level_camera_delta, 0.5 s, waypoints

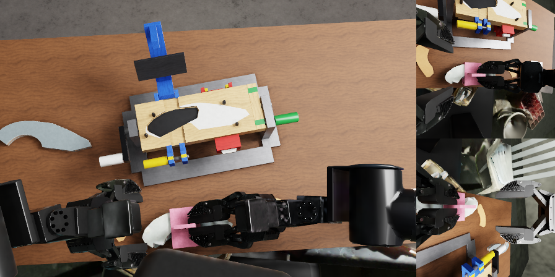R -24 967 31, -81 57 -8, -10 0 99, 7. L -113 918 35, 51 86 6, 12 0 -99, 72. Camera 1266, 0 98 20, 100 0 0

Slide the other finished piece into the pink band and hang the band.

R520475503500512501497 L500499501500500500499
